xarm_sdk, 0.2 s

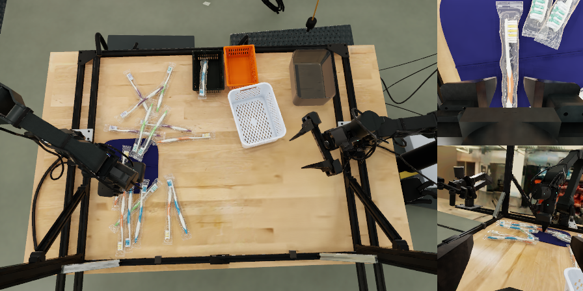R -69 -229 184, -35 94 7, 94 34 9, 80. L -82 321 22, 1 0 -100, -13 -99 0, 39. Camera -270 3 1027, 26 -1 -96, -3 -100 0
right.set_servo_cartesian([-68.9, -229.0, 183.7, 53.0, -83.4, -122.9])
right.set_gripper_position(850)
left.set_servo_cartesian([-82.0, 320.9, 21.8, -179.8, -0.7, -7.6])
left.set_gripper_position(410)

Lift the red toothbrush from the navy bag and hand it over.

right.set_servo_cartesian([-68.7, -228.9, 183.5, 53.1, -83.5, -123.0])
left.set_servo_cartesian([-81.0, 320.8, 15.0, -179.5, -0.5, -7.7])
left.set_gripper_position(364)
